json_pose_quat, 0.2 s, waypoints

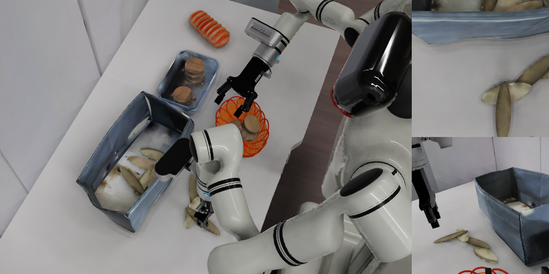R 347 -136 103, 28 86 -43, 90 -38 -19, 61. L 281 145 79, 0 -1 -100, -23 -97 1, 40. Camera 98 595 1227, 20 -47 -86, -92 -39 0
{"right": {"position": [0.347, -0.136, 0.103], "rotation": [0.361, -0.731, -0.421, -0.397], "gripper": 0.061}, "left": {"position": [0.281, 0.145, 0.079], "rotation": [0.004, 0.993, -0.118, 0.002], "gripper": 0.040}}

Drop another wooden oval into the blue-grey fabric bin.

{"left": {"position": [0.295, 0.142, 0.052], "rotation": [0.000, 0.991, -0.131, 0.000], "gripper": 0.041}}
